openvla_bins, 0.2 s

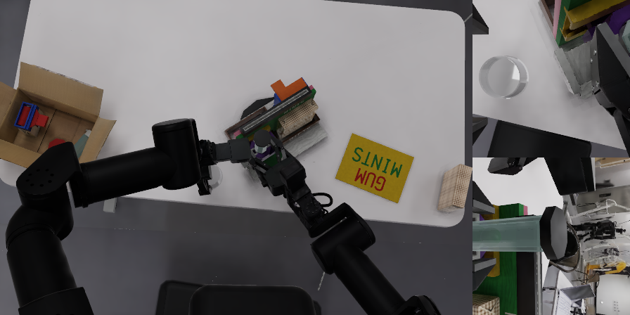R 54 -27 1327, -53 -72 44, 83 -54 12, 48. L -77 33 1369, 10 21 97, 13 97 -22, 86. Camera 1420, 0 -23 -97

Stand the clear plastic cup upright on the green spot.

127 129 128 128 128 128 8 129 128 128 128 128 128 206
